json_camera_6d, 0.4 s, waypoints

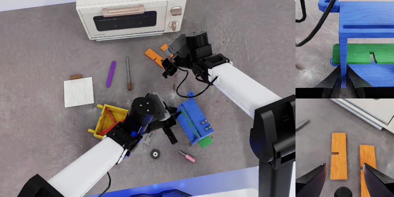R 74 -153 813, -51 -25 82, 69 -70 21, 52. L 98 43 709, 78 -21 59, 46 83 -31, 6. Camera 764, 0 -34 -94
{"right": {"position": [0.074, -0.153, 0.813], "rotation": [-0.521, -0.673, -0.526, 0.686, -0.696, 0.212], "gripper": 0.052}, "left": {"position": [0.098, 0.043, 0.709], "rotation": [0.427, -0.516, -0.742, 0.464, 0.830, -0.310], "gripper": 0.006}}

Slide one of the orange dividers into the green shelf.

{"right": {"position": [0.071, -0.139, 0.825], "rotation": [-0.531, -0.690, -0.492, 0.672, -0.696, 0.251], "gripper": 0.052}, "left": {"position": [0.098, 0.043, 0.708], "rotation": [0.426, -0.513, -0.745, 0.459, 0.832, -0.311], "gripper": 0.000}}
